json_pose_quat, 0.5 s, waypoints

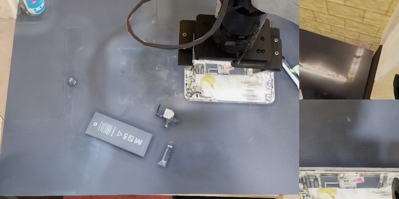R 291 -214 23, 1 2 -100, -37 -93 -2, 98. L 273 279 292, 81 1 -59, 3 -100 2, 98. Camera 32 -5 700, 33 -12 -94, -32 -95 1
{"right": {"position": [0.291, -0.214, 0.023], "rotation": [0.011, -0.982, 0.187, -0.002], "gripper": 0.098}, "left": {"position": [0.273, 0.279, 0.292], "rotation": [0.004, 0.890, 0.018, 0.455], "gripper": 0.098}}

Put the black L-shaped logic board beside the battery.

{"right": {"position": [0.287, -0.213, 0.016], "rotation": [0.008, -0.984, 0.180, 0.005]}, "left": {"position": [0.274, 0.279, 0.293], "rotation": [0.004, 0.890, 0.017, 0.456]}}
